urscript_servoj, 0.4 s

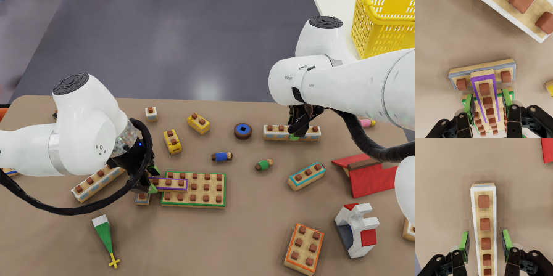R joints 21 29 -8 -98 5 127 101, 649 -249 34, 0 0 -100, -100 -1 0, 52. L joints -15 4 -13 -136 -26 148 -94, 455 124 40, 0 -31 -95, 100 -2 1, 44. Camera 12 -32 778, 62 3 -78, 4 -100 0
servoj([0.3583, 0.5038, -0.1437, -1.7127, 0.0842, 2.2198, 1.7714]) # right
rq_move(105) # right
servoj([-0.2627, 0.0725, -0.2243, -2.3779, -0.4601, 2.5748, -1.6420]) # left
rq_move(126) # left

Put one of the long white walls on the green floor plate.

servoj([0.3562, 0.5143, -0.1405, -1.7228, 0.0917, 2.2442, 1.7655]) # right
rq_move(104) # right
servoj([-0.2588, 0.0256, -0.2118, -2.3786, -0.4505, 2.5252, -1.6470]) # left
rq_move(128) # left
